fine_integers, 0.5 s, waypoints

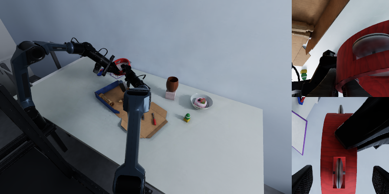R 502 102 158, 41 91 5, -27 7 96, 69. L 470 132 154, 37 -61 -70, 93 30 23, 7. Camera -109 -429 657, 63 39 -67, 52 -85 0
50249,10172,15815,1451,18729,18536,6872,47000,13182,15428,14791,18515,-3417,731

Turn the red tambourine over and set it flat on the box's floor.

48921,4673,16815,1560,18742,18369,6986,45032,12566,14428,15461,18598,-3785,0
